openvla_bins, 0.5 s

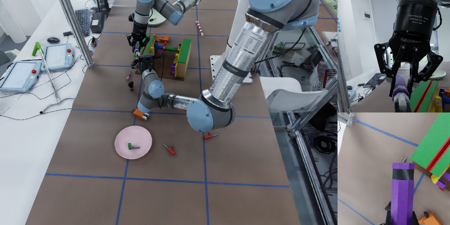R -191 -365 1221, -26 68 69, 90 -9 43, 31. L -168 -315 1185, -37 -68 63, 93 -23 29, 11. Camera 1026, 0 -58 -82

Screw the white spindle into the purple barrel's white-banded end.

128 128 128 128 128 128 0 126 126 129 80 32 210 0
